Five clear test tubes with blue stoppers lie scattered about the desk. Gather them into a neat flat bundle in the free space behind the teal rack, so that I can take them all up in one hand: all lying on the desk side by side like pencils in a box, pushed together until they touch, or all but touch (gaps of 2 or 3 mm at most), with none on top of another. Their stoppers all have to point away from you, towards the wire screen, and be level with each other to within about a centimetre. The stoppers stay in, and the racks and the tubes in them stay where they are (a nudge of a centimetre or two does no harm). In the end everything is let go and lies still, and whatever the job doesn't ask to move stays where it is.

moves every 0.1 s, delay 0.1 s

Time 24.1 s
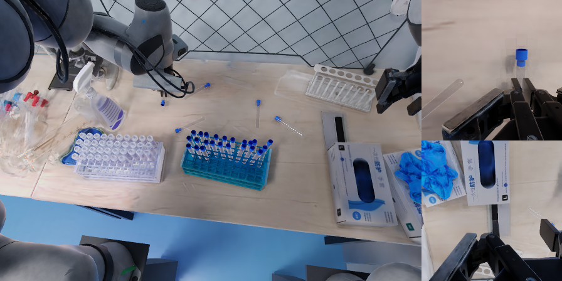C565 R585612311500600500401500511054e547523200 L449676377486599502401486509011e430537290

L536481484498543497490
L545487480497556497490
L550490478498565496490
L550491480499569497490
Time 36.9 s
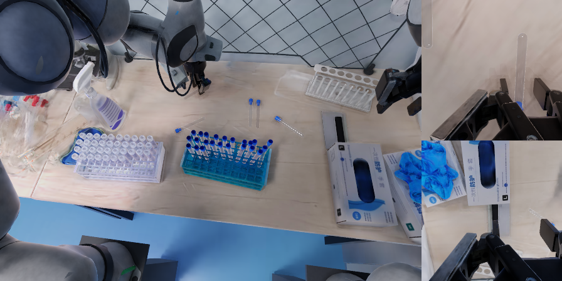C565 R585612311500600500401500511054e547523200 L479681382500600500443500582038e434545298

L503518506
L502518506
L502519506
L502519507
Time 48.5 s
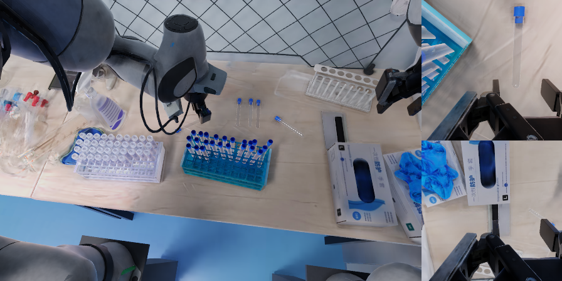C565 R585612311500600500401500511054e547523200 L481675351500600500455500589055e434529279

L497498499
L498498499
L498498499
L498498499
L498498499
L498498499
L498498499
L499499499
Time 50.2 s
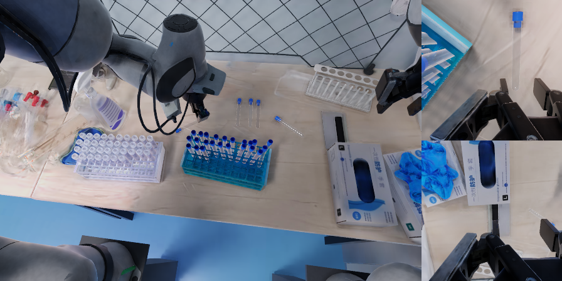C565 R585612311500600500401500511054e547523200 L480674350499600500456500590038e434529279

L504515505500500499500
L504518506
L504520506
L505521506
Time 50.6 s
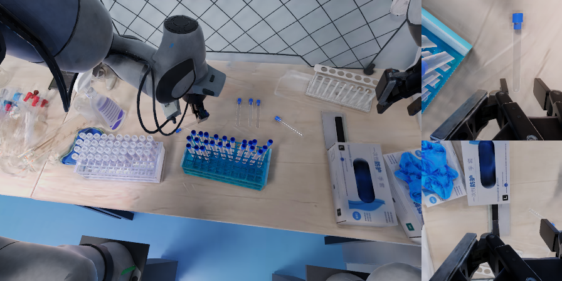C565 R585612311500600500401500511054e547523200 L479675350498600499457500590038e434529279

L505522507
L505523507
L506522507
L506522507
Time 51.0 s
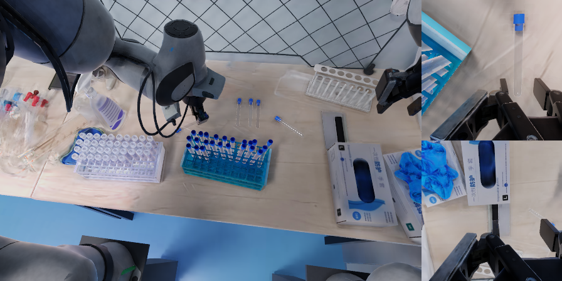C565 R585612311500600500401500511054e547523200 L479678349499600499457500590038e434530281

L506522507
L507521507
L507521508
L507521508
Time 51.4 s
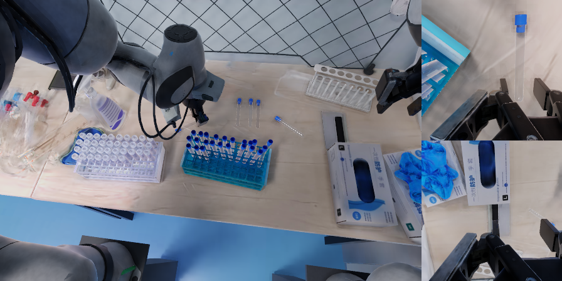C565 R585612311500600500401500511054e547523200 L479680349499600499457500590038e434532283

L507521508
L508521508
L508521508
L508521509
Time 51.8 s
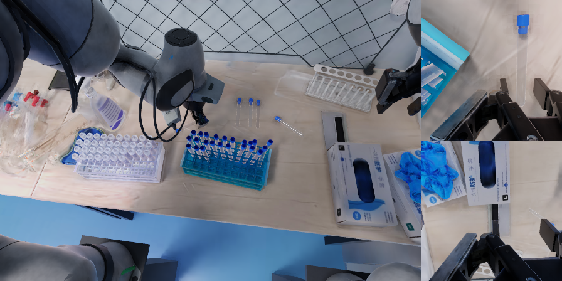C565 R585612311500600500401500511054e547523200 L479683349499600499457500590038e435532284

L508519509
L508517510
L500500500500500500500
hold
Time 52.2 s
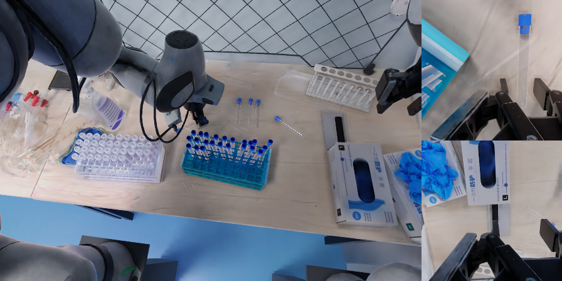C565 R585612311500600500401500511054e547523200 L479683349499600499457500590038e435533284

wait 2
L500499500
L500498500
L500498500500500500462
L500498500500500500462
L500499499500500500464
L500500499500500500481
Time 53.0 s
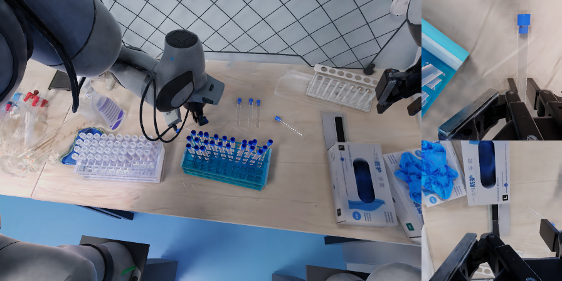C565 R585612311500600500401500511054e547523200 L479683349499600499457500590010e435533284

L500500499500500500490
L500500499500500500490
L500500499500500500490
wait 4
L501487501
L501475501
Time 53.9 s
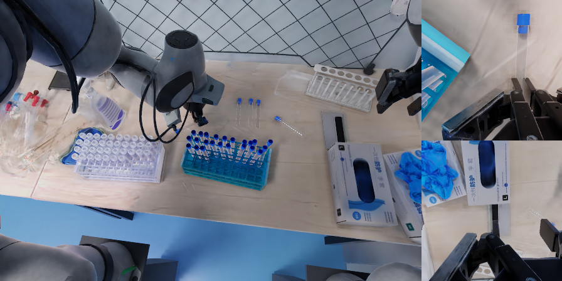C565 R585612311500600500401500511054e547523200 L478682349499600500457500590010e435532283

L501468500
L502464499499502499490
L507472498499514499490
L511481498499525499490
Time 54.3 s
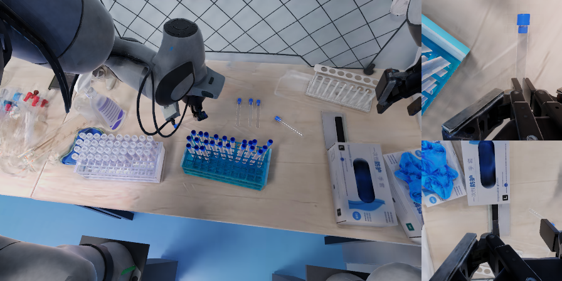C565 R585612311500600500401500511054e547523200 L479673350498600500461499592010e434529278

L518491499498542499490
L524498500498555499490
L528501504498564499490
L531502509499568499490
